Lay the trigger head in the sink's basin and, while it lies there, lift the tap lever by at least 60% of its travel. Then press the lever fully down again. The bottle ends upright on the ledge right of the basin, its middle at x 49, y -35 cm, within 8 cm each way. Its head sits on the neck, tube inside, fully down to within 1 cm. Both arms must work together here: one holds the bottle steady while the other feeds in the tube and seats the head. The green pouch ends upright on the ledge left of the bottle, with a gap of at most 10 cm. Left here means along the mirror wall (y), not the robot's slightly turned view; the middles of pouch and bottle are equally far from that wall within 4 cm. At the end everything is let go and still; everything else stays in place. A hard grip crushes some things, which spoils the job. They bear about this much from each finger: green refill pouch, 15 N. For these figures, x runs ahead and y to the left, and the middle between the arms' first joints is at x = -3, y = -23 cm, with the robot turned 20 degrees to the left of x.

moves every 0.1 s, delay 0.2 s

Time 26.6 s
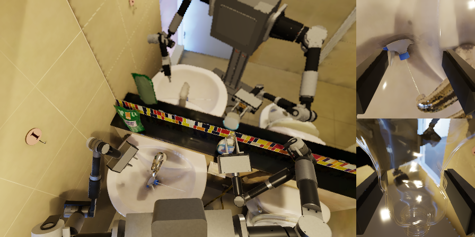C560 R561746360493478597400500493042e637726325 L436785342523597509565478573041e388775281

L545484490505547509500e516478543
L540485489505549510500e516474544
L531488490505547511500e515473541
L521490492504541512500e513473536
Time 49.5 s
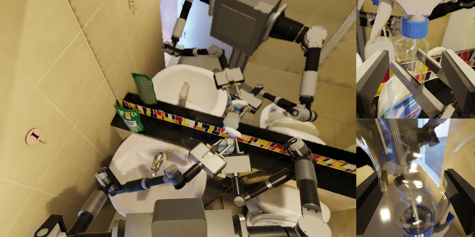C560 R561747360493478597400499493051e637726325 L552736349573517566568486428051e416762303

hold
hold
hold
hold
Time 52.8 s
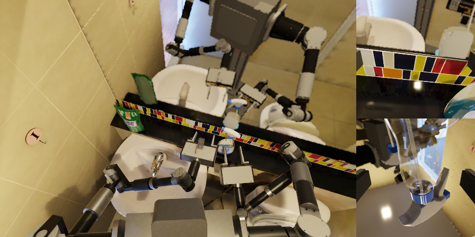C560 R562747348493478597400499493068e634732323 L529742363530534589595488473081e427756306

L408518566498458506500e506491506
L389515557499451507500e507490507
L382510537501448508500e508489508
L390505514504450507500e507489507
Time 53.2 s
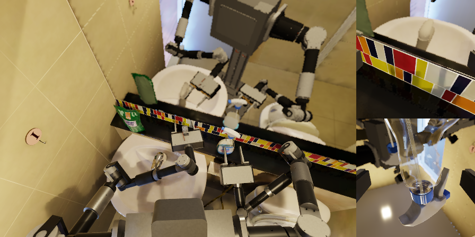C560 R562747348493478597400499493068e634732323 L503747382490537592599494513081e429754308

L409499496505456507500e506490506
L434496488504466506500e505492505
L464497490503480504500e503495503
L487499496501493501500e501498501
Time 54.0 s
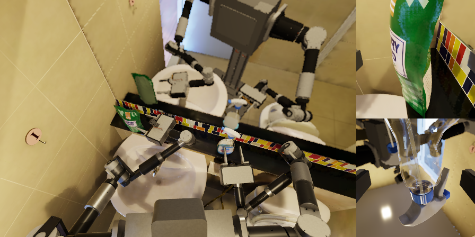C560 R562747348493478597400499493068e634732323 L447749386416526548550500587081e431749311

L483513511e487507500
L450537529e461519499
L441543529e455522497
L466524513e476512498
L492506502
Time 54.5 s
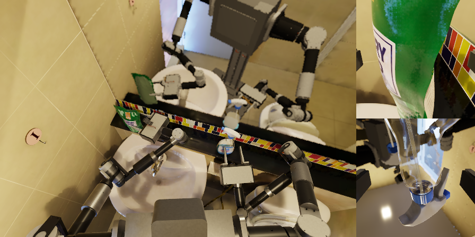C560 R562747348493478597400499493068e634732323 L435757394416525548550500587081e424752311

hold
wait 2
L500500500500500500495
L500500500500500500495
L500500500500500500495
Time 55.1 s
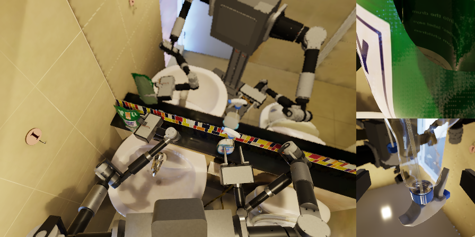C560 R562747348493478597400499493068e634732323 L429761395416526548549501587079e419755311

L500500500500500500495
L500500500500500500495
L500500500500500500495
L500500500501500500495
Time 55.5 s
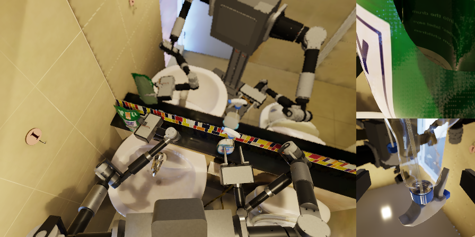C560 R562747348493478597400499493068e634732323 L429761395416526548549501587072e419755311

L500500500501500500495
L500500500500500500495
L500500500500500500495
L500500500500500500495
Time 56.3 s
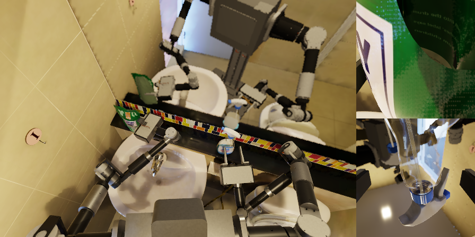C560 R562747348493478597400499493068e634732323 L429761395416526548549500587058e419755311

L500500500500500500495
L500500500500500500495
L500500500500500500495
L500500500500500500508
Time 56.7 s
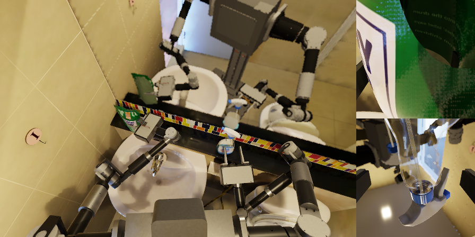C560 R562747348493478597400499493068e634732323 L429761395416526548549500587054e419755311

L500494500
L499488499
L499487498
L499485499
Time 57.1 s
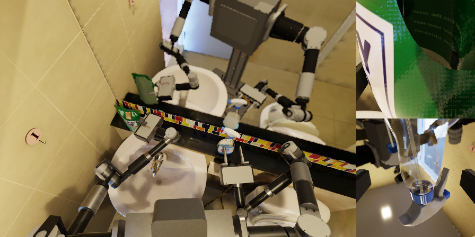C560 R562747348493478597400499493068e634732323 L430761395416526548550500587054e419755311

L500485499
L500485499
L500488500
L499494500
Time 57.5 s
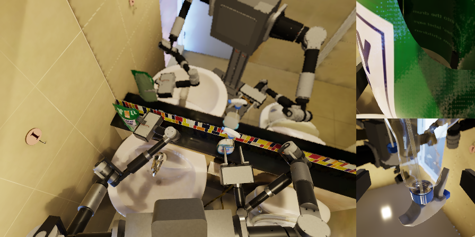C560 R562747348493478597400499493068e634732323 L430755394416526548549500587054e418753312

hold
hold
hold
hold
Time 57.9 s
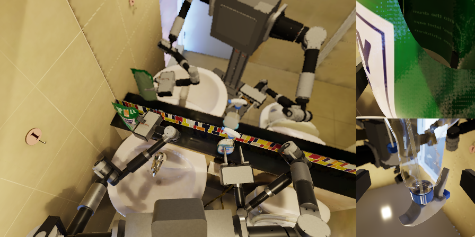C560 R562747348493478597400499493068e634732323 L429753394416526548549500587054e418753313

L502501502500502500500e498501499
L508503506498509500500e493506496
L516505509497517500500e486512492
L525506509497523501500e480516489
L534505505497529501500e475519485
L542502497498533502500e470522481
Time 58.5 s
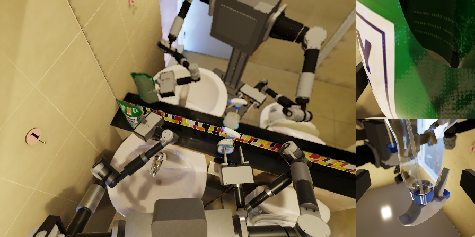C560 R562747348493478597400499493068e634732323 L435754397426528561565503576054e414756310

L548499486500535503500e469522479
L552495474501535503500e468521477
L552491464503534503500e470518477
L548488457504531503500e472516477
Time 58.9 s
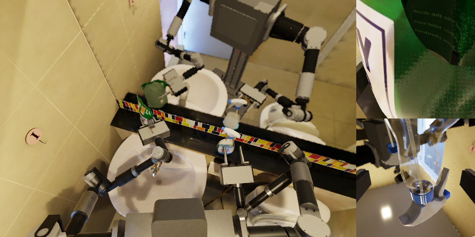C560 R562747348493478597400499493068e634732323 L454754395464527589593507536054e402764303

L539487456504525502500e477512480
L529488463504519501500e483509484
L517493477503511501500e489505490
L505498491501504500500e495502496
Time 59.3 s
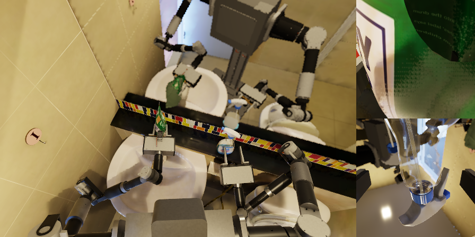C560 R562747348493478597400499493068e634732323 L474748379503521598599510494054e392770294

L501499498
hold
hold
hold
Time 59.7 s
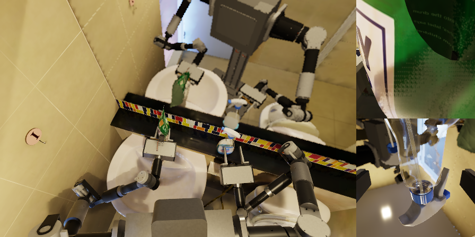C560 R562747348493478597400499493068e634732323 L477747375510519598599511488054e390771292

L508502500499503501500e501500501
L529508501498510501500e504498503
L554514500496517501500e508497507
L571518496495523501500e512495510
L578515490495526499500e512494511
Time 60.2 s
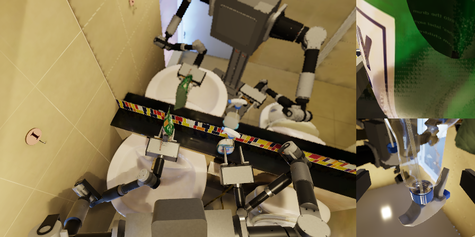C560 R562747348493478597400499493068e634732323 L486750375520522596597511477054e391771293

L574510485495525496500e513494510
L564504484495522494500e512494509
L548500487496516495500e510495508
L528498492498509496500e507496505
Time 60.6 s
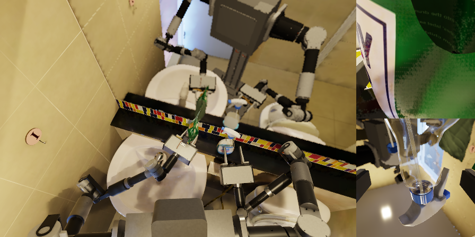C560 R562747348493478597400499493068e634732323 L518755371554527580582505443054e395769297

L511499497499504498500e502499502
hold
hold
hold
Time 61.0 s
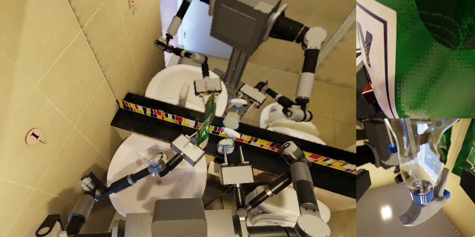C560 R562747348493478597400499493068e634732323 L528755368564527572574500433054e398768299

hold
L500507501e500503496
L501522503e497506490
L501527503e497507490
L500516501e498503495
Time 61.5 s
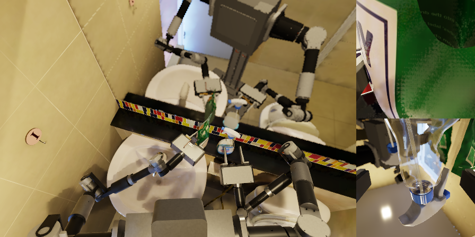C560 R562747348493478597400499493068e634732323 L528757369565526572574500433054e397768298

L500504500
hold
hold
hold
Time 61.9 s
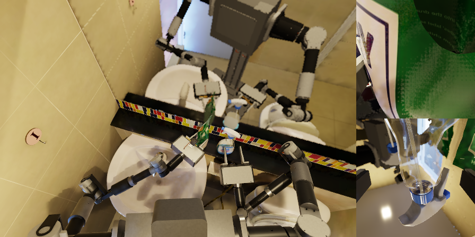C560 R562747348493478597400499493068e634732323 L528761370565525572574500433054e397769296

L500501499500499500528
L499501500500499500528
L500500499500500500507
hold
hold
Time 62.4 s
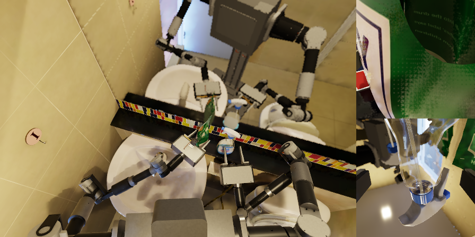C560 R562747348493478597400499493068e634732323 L528761370564525572575501433081e397770295

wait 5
L491497492e492503495
L472488472e477509483
L458483456e466513473
L464487462e471510476
L483495484e486504489
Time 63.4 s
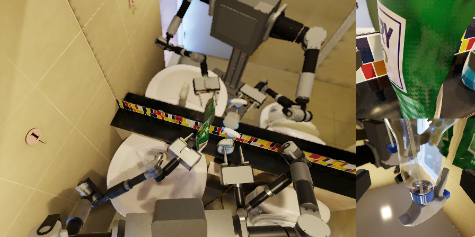C560 R562747348493478597400499493068e634732323 L521758362564525572575501434081e392772292

L496500497
hold
hold
hold
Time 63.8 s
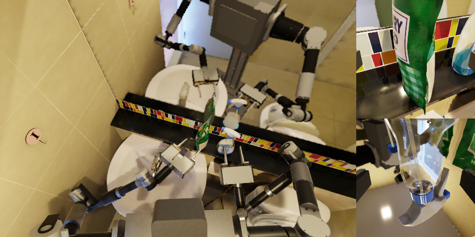C560 R562747348493478597400499493068e634732323 L515755354564525572575500433081e386774287

hold
hold
hold
hold
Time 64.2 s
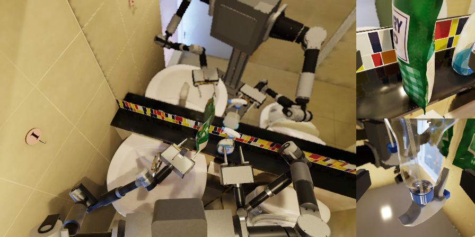C560 R562747348493478597400499493068e634732323 L515755354564525572575500433081e386774287

hold
hold
hold
hold
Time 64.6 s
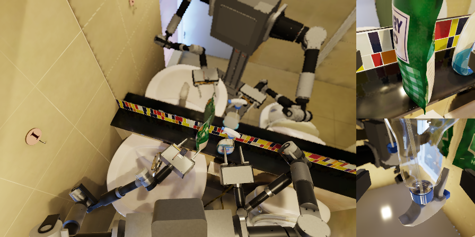C560 R562747348493478597400499493068e634732323 L515755354564525572575500433081e386774287

hold
hold
hold
hold
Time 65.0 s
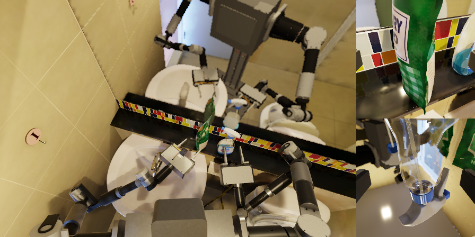C560 R562747348493478597400499493068e634732323 L515755354564525572575500433081e386774287

done
